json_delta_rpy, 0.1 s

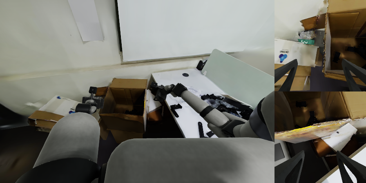R 573 -74 136, 32 46 -83, 92 -35 16, 67. L 519 379 149, 75 12 -65, 0 -98 -19, 89. Base. Camera 60 65 702, 71 1 -71, 0 -100 -2

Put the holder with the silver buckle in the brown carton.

{"right": {"position": {"x": -2.5, "y": -13.5, "z": -1.8}, "rotation": {"roll": -1.8, "pitch": 0.7, "yaw": 3.1}}}
